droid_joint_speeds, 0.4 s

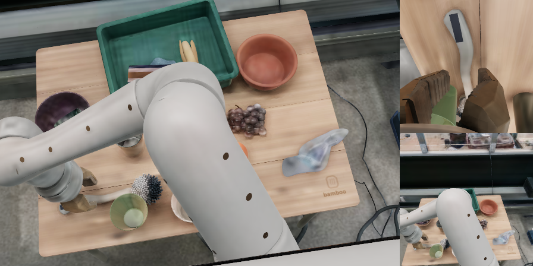R joints 30 51 57 84 -34 85 -173, 434 246 55, -17 -25 -95, 98 -8 -16, 71. Camera 154 18 1082, 36 -5 -93, -14 -99 0

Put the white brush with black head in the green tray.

[0.07, 0.02, -0.11, 0.07, 0.02, -0.14, 0.02, 0.56]
